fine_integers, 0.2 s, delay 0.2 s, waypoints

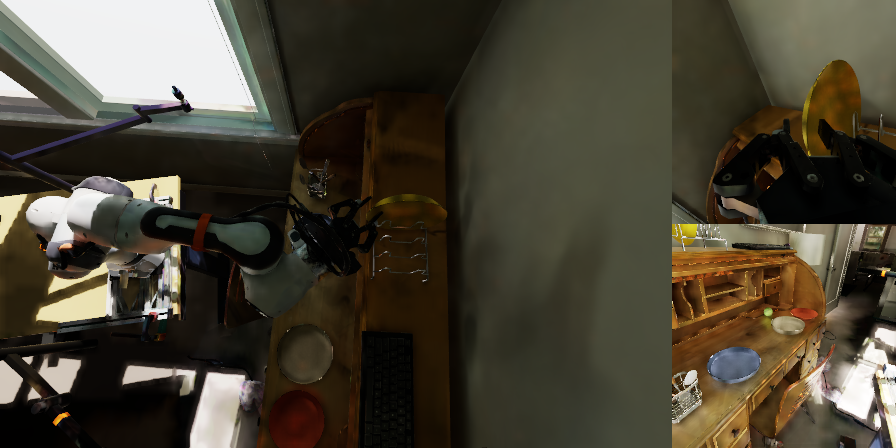R 854 -93 582, 79 60 -14, 53 -78 -33, 39. Camera 739 -320 1270, 3 28 -96, 99 -13 0
85389,-9262,58194,-19649,-3026,-15223,3854

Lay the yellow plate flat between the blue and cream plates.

86586,-9354,57977,-19712,-3044,-15140,3793
